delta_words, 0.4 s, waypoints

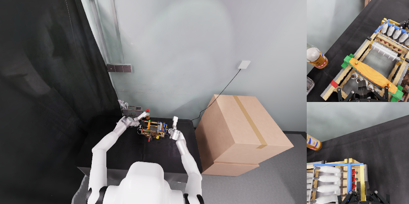R 169 1112 672, -18 73 66, 93 35 -13, 8. L -50 1096 705, 63 69 37, 50 0 -86, 0. Camera 1213, 2 73 69, 100 -3 0

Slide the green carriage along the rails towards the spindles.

R right 0 tipaway 0 close 8 L right 37 up 1 near 7 tipaway 0
